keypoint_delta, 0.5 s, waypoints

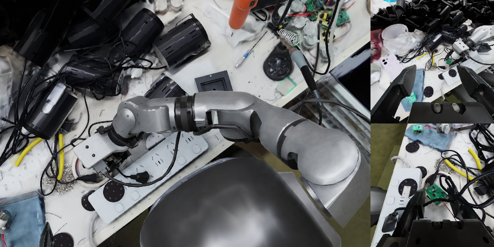R -186 711 30, -55 68 -48, -64 2 77, 43. L -257 530 -88, -14 57 81, 98 -1 18, 80. Camera 761, 0 99 16, 100 0 0

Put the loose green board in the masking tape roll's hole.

R495494500493499506501496495 L500500500
